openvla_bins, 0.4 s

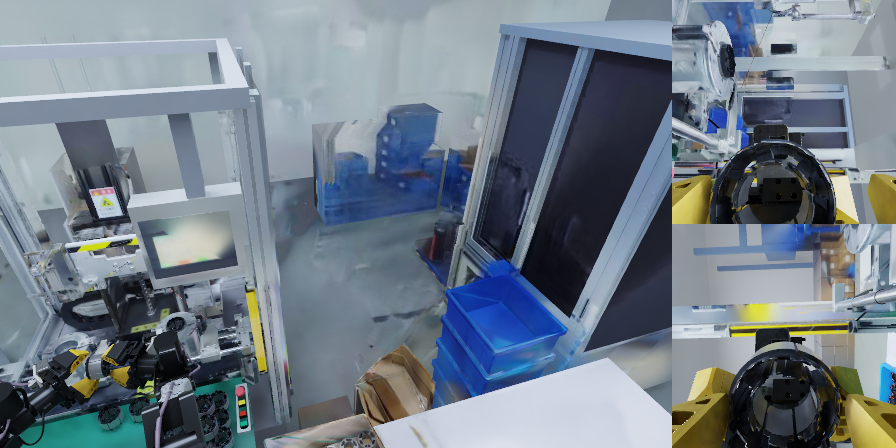R -580 362 985, -100 -2 5, 0 86 51, 59. L -627 361 969, 48 -46 75, 0 -85 -52, 78. Camera 1104, 0 -85 -53

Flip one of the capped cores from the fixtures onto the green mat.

141 133 128 131 138 114 52 97 132 115 128 125 125 254
